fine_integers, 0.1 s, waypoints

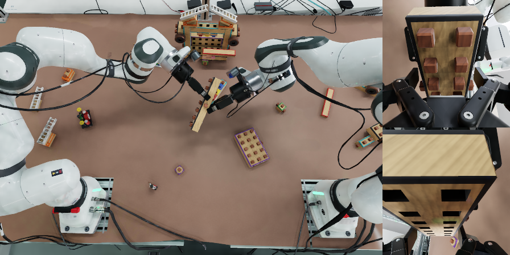R 322 -2 186, -44 86 -25, 49 0 -87, 64. L 363 0 209, -61 -71 -35, -51 0 86, 83. Camera -49 58 1044, 33 1 -95, 1 -100 -1
32152,-225,18560,-16351,-8101,113,6351,36269,-12,20889,16510,-10144,-2054,8327

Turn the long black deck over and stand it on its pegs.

32446,-771,18596,-16334,-8039,-31,2282,36120,602,20566,16538,-10128,-2256,8335
